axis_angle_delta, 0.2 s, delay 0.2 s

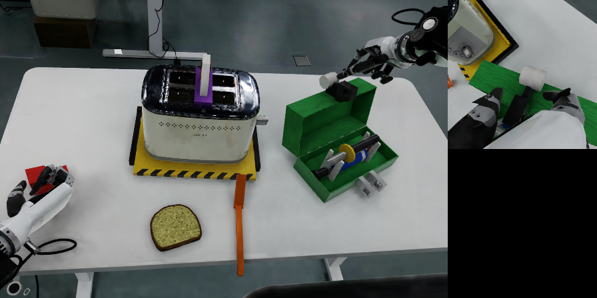R 589 -195 199, 17 53 -83, 73 -64 -26, 45, tips 26 123 186, 28 184 203, 3 129 154, -17 138 147, -37 148 142. L 448 440 46, 90 35 -26, 37 -93 3, 49, tips -29 96 198, -32 178 206, -4 124 152, 14 136 145, 32 148 139. Camera -3 196 690, 62 -16 -77, -11 -99 12

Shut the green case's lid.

right position: 1.4 0.5 -1.7; rotation: 0.45 -0.22 -0.87 5.7; gripper: 5.0; thumb: 0.0 0.1 0.0; index: 0.0 0.0 0.0
left position: -2.8 -1.4 0.9; rotation: -0.10 -0.21 0.97 3.8; gripper: 5.5; thumb: 0.0 0.0 0.0; index: 0.0 0.0 0.0
